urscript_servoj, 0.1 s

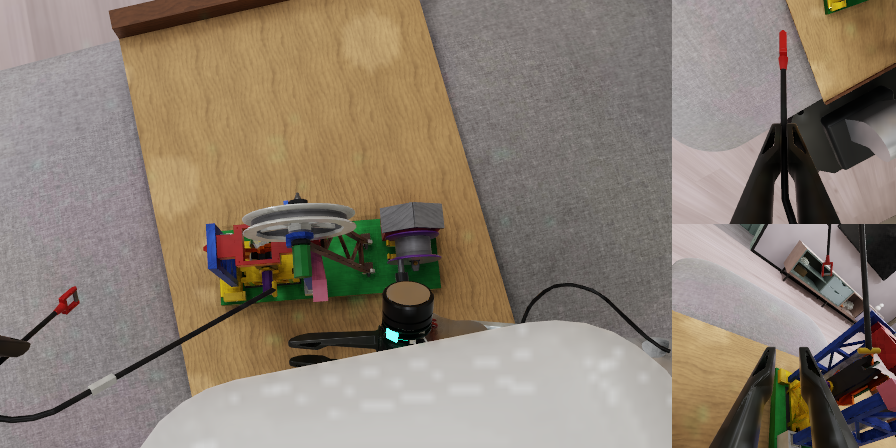R joints -34 -31 80 2 -6 -8 -17, 185 44 116, 27 96 -11, 77 -15 63, 15. L joints -86 84 -83 -13 -103 1 82, 230 261 213, -9 -21 -97, -37 -90 23, 4. Camera 163 17 781, 19 -4 -98, -20 -98 0
servoj([-0.5901, -0.5344, 1.3887, 0.0266, -0.1131, -0.1437, -0.2982]) # right
rq_move(152) # right
servoj([-1.4996, 1.4712, -1.4559, -0.2261, -1.8052, 0.0142, 1.4387]) # left
rq_move(231) # left

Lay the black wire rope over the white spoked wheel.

rq_move(146) # right
servoj([-1.4891, 1.4666, -1.4629, -0.2305, -1.7994, 0.0180, 1.4185]) # left
rq_move(255) # left
